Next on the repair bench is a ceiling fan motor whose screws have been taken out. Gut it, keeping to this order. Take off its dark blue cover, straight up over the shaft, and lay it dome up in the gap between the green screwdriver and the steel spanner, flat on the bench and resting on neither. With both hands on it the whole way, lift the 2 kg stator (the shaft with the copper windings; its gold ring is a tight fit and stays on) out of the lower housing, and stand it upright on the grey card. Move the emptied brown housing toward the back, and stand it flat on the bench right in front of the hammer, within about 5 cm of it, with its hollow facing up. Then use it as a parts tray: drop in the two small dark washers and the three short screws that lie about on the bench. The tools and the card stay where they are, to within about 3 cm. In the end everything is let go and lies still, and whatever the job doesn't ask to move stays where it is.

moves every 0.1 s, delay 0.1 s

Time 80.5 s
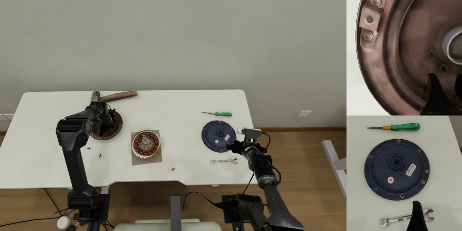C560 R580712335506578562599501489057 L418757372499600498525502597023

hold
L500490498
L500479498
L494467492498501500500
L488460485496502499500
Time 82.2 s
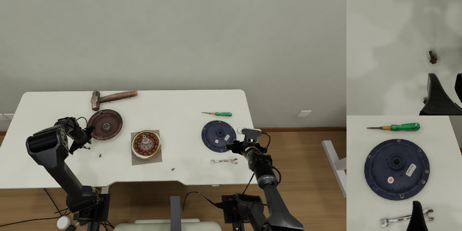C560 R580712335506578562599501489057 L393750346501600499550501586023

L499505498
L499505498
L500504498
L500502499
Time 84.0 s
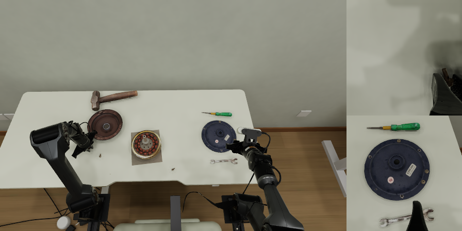C560 R580712335506578562599501489057 L393762345501600498550501587009

hold
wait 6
L500489500
L500479500
L502461505
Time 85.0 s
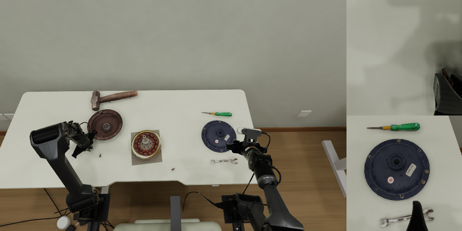C560 R580712335506578562599501489057 L393761346501600498550501587009

L503448508
L508451517499509500500
L513460524498518500500
L519475534498528500500
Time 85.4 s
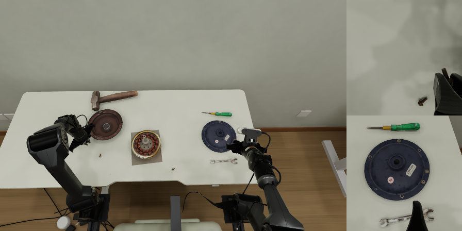C560 R580712335506578562599501489057 L394747352501600498555501583009

L522485541499533500500
L522499542499534500500
L521507540498533500500
L516521529498523501500
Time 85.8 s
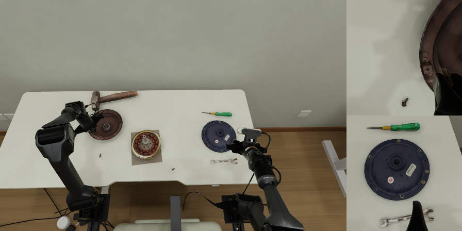C560 R580712335506578562599501489057 L401745367501600499582500558009

L511532519499513501500
L505533508500505501500
L501529505
L499516504
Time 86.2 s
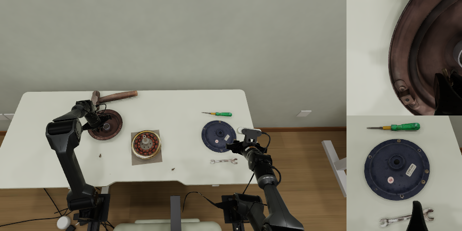C560 R580712335506578562599501489057 L404755370501600496587501549009

L499507502
hold
hold
hold
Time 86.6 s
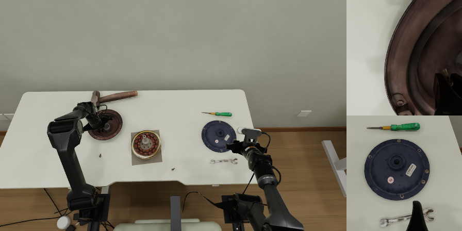C560 R580712335506578562599501489057 L404757371501600497587501549009

L499500500500501500515
L500500499500501500515
L500500499500501500509
hold
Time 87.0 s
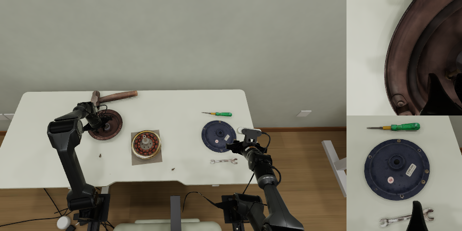C560 R580712335506578562599501489057 L404757371501600497588501548023

hold
hold
L500489500
L500478500
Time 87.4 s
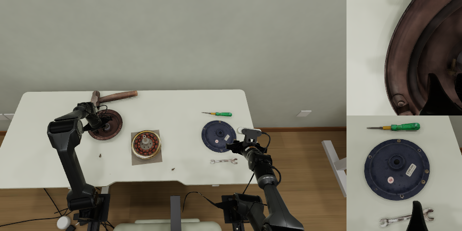C560 R580712335506578562599501489057 L404757371501600497588501548024

L501466492498501500500
L502457484496502500500
L506464461497509500500
L509475441499516500500
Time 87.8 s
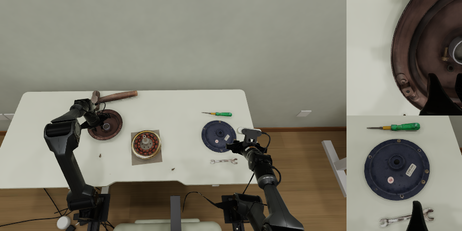C560 R580712335506578562599501489057 L405746367500600497589501545024

L511488428499521499500
L511495429501522500500
L508508444503518500500
L506519457504514500500
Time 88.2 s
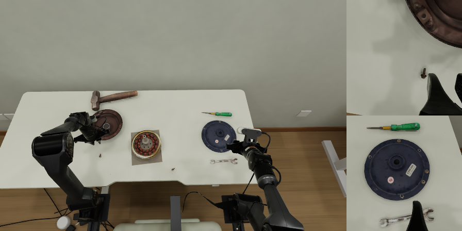C560 R580712335506578562599501489057 L409745340501600495598501521024

L503524478504508500500
L500523492503503500500
L499514501
L499508501
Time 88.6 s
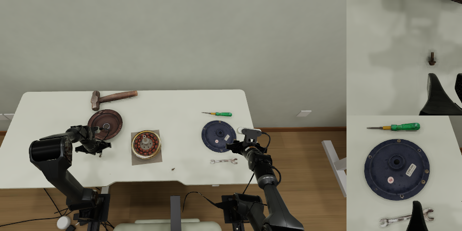C560 R580712335506578562599501489057 L410751336500600498599500515024

L499503500
L499502499
L499502499
L499502499
hold
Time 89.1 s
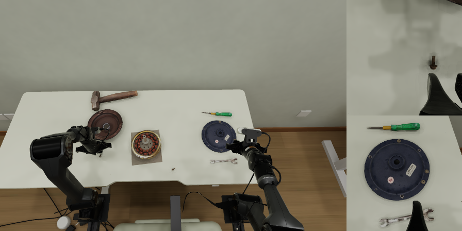C560 R580712335506578562599501489057 L409751336500600498599500515024

hold
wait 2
L500508498
L500516496
L500524496
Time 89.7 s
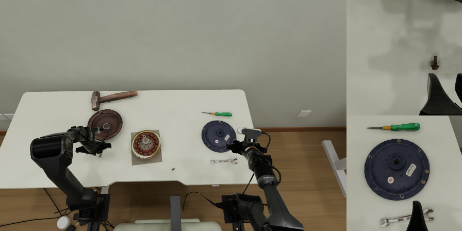C560 R580712335506578562599501489057 L409754335500600498599500516024

L500527497
L500522499
L500516500
L500508500
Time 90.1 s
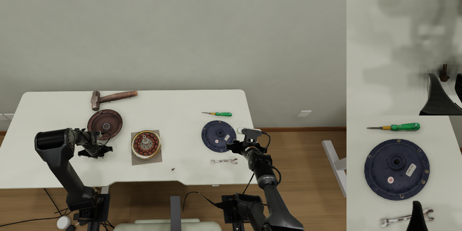C560 R580712335506578562599501489057 L409761335500600497599500516024

L500503500
L501501499500500500483
L501500499500500500483
L501500499500500500493
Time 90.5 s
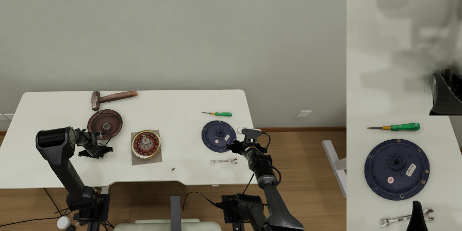C560 R580712335506578562599501489057 L409762335500600498599500516010

hold
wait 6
L500488499
L500476499
L501457506499501500500
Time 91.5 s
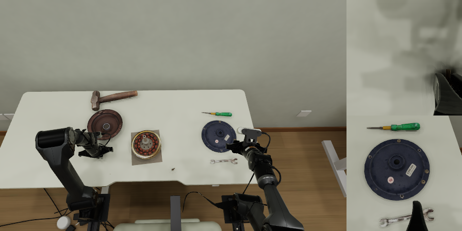C560 R580712335506578562599501489057 L409760335500600499599500516010

L503444512
L508450535498503500500
L512462554498505500500
L516478569498505500500
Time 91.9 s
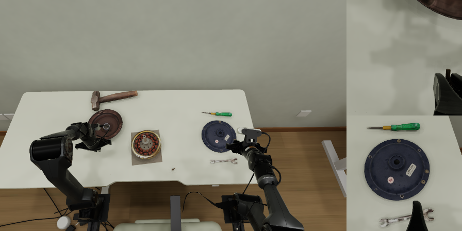C560 R580712335506578562599501489057 L412744348500600498599500512010

L517491575498505500500
L518499576498503500500
L518502576
L514516557500501500500
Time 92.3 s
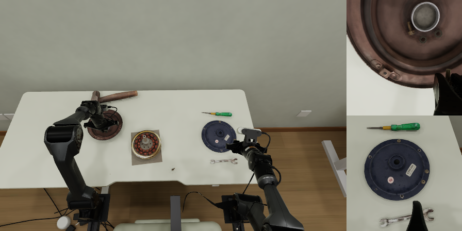C560 R580712335506578562599501489057 L417745371500600497600500508010

L510529538501500501500
L505534518
L502532510
L500517509
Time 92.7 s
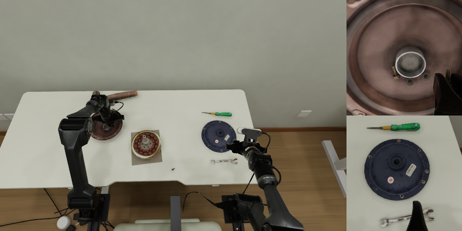C560 R580712335506578562599501489057 L420757377500600494600500508010

L499505509503500501500
L499498507
L499497506
L499497506
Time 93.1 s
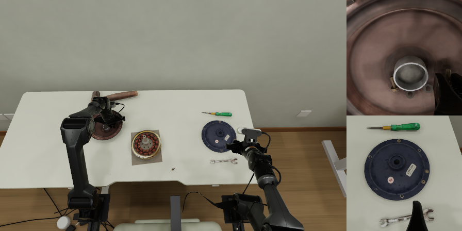C560 R580712335506578562599501489057 L420758378500600495600500508010

L499497506
L499497506
L500497504
L500498503
L501499501
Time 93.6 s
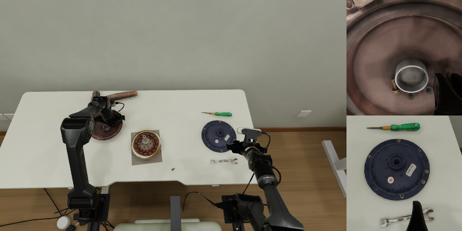C560 R580712335506578562599501489057 L419758379500600497600501508010

hold
hold
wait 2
L500500500500500499515
L500500500500500500515
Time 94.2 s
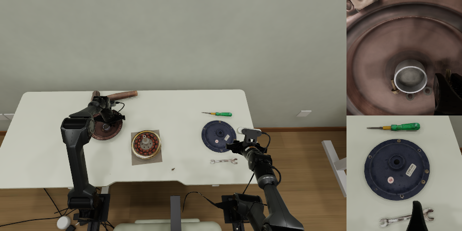C560 R580712335506578562599501489057 L420758379500600497600501508015

L500500500500500500509
hold
hold
hold
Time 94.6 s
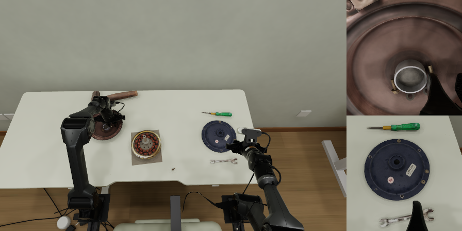C560 R580712335506578562599501489057 L420758379500600497600501508023

L500489500
L500479499
L505464493498502500500
L510453487497503500500
L524454469496507500500
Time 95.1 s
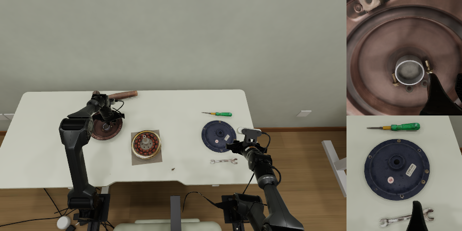C560 R580712335506578562599501489057 L421749379499600497600501507023

L536460454496510500500
L545470442495513500500
L547477438495515500500
L547480437496517501500
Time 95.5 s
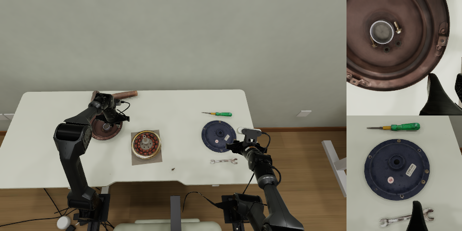C560 R580712335506578562599501489057 L434737364499600495600500493023

L546481438498518501500
L549485442499520500500
L551489445500522500500
L556496450500525500500
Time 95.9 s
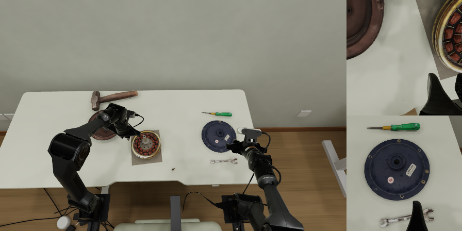C560 R580712335506578562599501489057 L451731345498600494595500470023

L560501455500526500500
L563507462500525501500
L565513467500524501500
L567518472500522501500
